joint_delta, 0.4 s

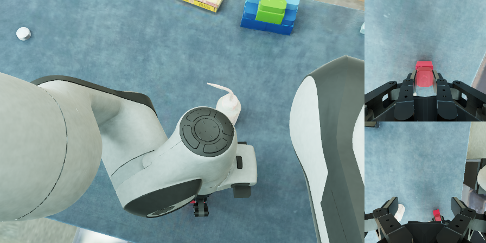R joints -1 -40 -1 -153 -1 113 45, 329 -259 302, -2 -1 -100, -100 1 2, 85. L joints -18 4 -30 -155 3 158 -21, 263 -61 70, -2 -1 -100, -97 -26 2, 24. Camera 97 -67 865, 35 9 -93, 24 -97 0

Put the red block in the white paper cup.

L477281539489356308815476
